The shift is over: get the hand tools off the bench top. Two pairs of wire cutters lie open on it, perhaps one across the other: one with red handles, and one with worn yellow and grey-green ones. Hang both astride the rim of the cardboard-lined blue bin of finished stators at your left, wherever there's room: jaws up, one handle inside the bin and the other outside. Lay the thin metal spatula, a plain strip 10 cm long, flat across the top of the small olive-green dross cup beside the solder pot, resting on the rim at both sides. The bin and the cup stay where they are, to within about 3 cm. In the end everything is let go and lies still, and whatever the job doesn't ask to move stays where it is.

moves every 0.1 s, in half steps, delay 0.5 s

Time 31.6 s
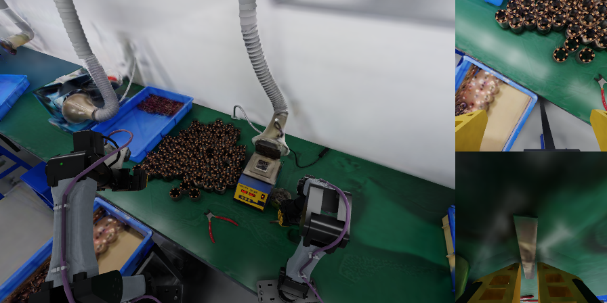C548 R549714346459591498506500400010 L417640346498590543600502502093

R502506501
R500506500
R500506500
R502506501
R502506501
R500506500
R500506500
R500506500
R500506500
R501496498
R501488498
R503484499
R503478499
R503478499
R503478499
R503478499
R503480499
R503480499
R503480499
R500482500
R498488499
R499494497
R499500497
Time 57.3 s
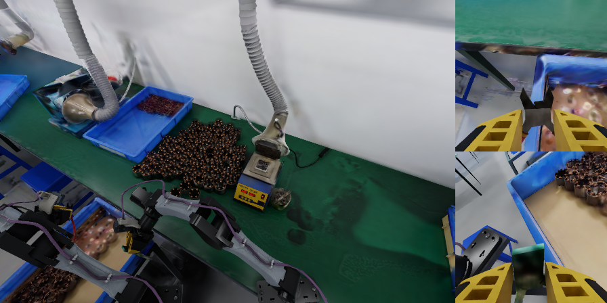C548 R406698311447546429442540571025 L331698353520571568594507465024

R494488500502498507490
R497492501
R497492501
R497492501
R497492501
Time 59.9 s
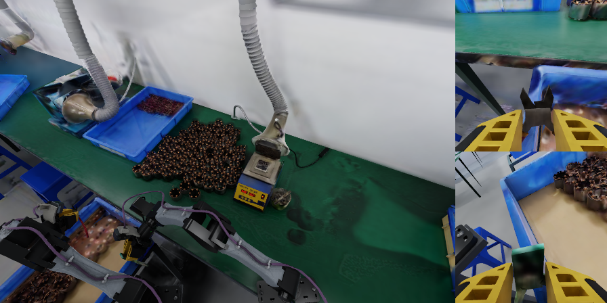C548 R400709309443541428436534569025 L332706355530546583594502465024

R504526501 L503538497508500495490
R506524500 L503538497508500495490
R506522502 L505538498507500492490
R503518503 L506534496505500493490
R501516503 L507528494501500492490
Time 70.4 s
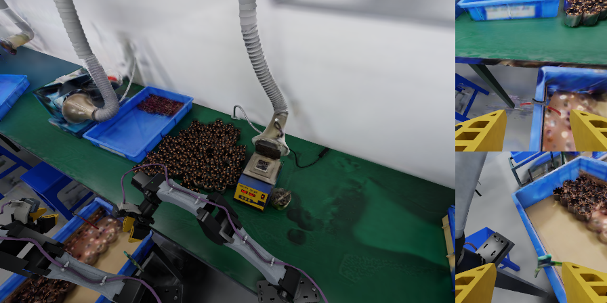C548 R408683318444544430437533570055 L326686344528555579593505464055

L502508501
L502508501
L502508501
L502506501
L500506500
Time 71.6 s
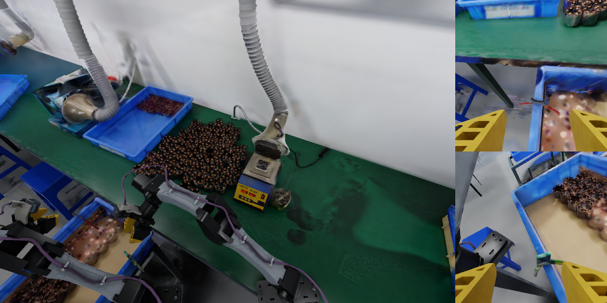C548 R408686318445544429438534570055 L326687344528555579593505464055

done
